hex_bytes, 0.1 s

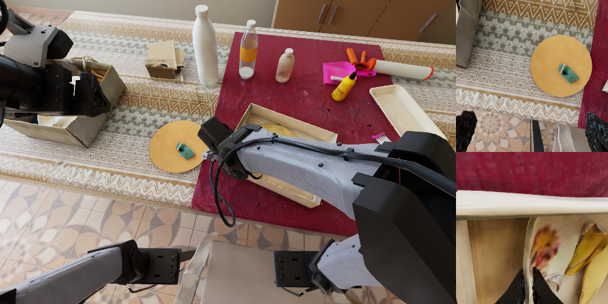R 49 521 240, 20 90 39, 31 -44 84, 9. L -274 260 232, 2 89 45, 100 -1 -2, 94. Camera 556, 0 89 46, 100 0 0

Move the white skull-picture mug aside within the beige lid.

7F88087EF80B7FB7FDF80800800800800800800000
